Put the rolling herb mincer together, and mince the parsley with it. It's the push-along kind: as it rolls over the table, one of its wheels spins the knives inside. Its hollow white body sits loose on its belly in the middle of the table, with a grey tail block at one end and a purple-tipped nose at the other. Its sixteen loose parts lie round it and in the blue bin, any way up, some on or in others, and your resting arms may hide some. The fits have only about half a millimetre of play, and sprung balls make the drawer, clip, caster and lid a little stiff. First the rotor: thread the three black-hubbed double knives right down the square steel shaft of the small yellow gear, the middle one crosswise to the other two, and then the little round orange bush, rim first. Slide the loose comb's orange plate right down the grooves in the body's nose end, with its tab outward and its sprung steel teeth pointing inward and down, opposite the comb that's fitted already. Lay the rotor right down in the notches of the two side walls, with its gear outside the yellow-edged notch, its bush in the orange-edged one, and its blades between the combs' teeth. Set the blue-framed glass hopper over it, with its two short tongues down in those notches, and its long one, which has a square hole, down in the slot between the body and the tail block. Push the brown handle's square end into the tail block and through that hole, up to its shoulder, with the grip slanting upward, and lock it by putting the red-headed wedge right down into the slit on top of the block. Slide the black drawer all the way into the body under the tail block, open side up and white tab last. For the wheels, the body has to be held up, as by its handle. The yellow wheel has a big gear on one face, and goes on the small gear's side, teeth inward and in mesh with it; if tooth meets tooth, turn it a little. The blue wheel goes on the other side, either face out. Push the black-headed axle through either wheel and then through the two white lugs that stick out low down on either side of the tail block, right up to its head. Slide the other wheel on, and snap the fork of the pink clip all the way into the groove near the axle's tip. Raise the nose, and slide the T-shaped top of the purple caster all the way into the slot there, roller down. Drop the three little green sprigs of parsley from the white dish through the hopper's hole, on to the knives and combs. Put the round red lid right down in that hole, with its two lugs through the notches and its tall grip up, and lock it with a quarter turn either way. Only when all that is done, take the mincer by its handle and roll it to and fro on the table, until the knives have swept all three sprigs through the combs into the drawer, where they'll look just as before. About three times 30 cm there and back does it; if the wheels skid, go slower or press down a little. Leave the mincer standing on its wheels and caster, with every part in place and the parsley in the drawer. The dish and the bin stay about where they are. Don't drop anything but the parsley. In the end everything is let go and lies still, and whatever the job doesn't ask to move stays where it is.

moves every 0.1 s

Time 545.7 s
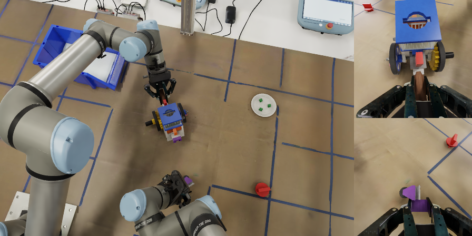C572 R508731253549585517553486416034 L485730340516577438403500475023

R496494497514504513490
R497495498510503509490
R499497499506502506490
R500498499504501503490
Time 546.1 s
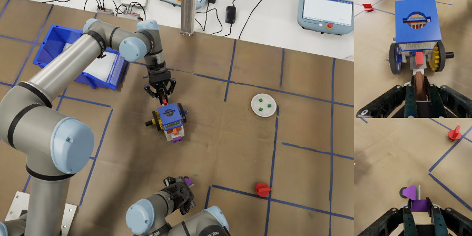C572 R507730252542587524551499414034 L485730340516577438403500475023

hold
hold
hold
hold
